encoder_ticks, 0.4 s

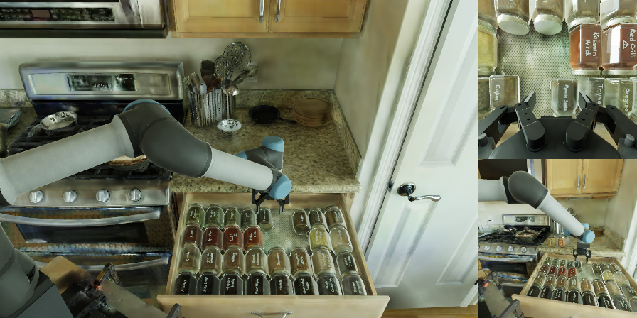R joints -206 -2 40 -122 -98 125, 772 -261 -57, -15 -9 -99, -50 86 0, 74. Camera -99 -640 917, 68 40 -61, 51 -86 0
-291,2025,2502,658,934,3466,74

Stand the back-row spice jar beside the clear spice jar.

-291,2031,2497,661,932,3465,74
